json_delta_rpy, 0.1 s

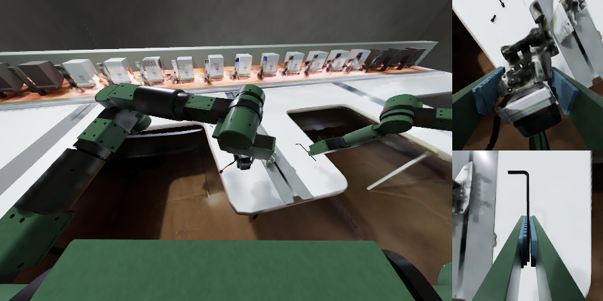R 545 -405 847, 46 11 -88, 23 -97 0, 4. L 449 -70 918, 33 -10 -94, -28 -96 0, 56. Base. Head 0 46. Camera 138 -1 1283, 69 0 -72, 0 -100 0

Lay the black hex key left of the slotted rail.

{"right": {"grip": 0.00}, "left": {"grip": 0.17}, "base": {"forward": 4.3, "left": 0.4, "turn_left": 0.0}}
